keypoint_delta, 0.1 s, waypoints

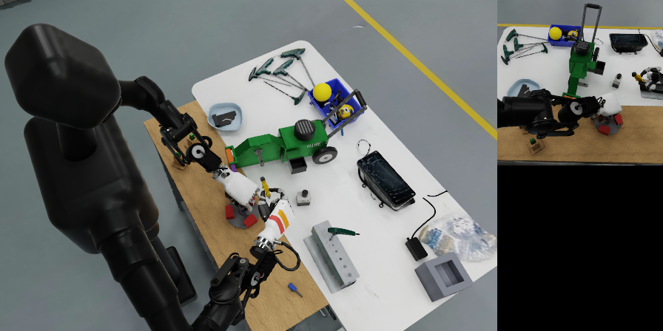R 52 1015 506, -39 -4 92, 92 -8 38, 11, tips -40 132 183, -45 168 202, -47 126 145, -65 132 133, -87 137 128. L -23 1209 539, 0 96 -28, 84 -15 -52, 24, tips 36 108 196, 39 168 208, 41 119 149, 61 124 139, 84 127 136. Camera 1270, 0 86 50, 100 0 0

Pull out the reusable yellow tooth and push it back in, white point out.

R489519479514522506494524498t500500500i500500500 L496503499488503515526496486i500500500r500500500
